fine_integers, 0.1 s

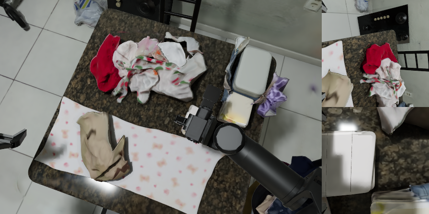R 441 -41 62, 18 -2 -98, -11 -99 0, 107. L 260 475 223, 77 -23 -60, -27 -96 2, 107. Camera 219 14 959, 27 9 -96, 32 -95 0
44103,-4068,6182,31135,-1752,2802,10660,26026,47508,22278,26673,-3597,13268,10660

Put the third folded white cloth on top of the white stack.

44261,-4328,7029,31148,-1756,2803,10632,26024,47504,22269,26676,-3598,13264,10660
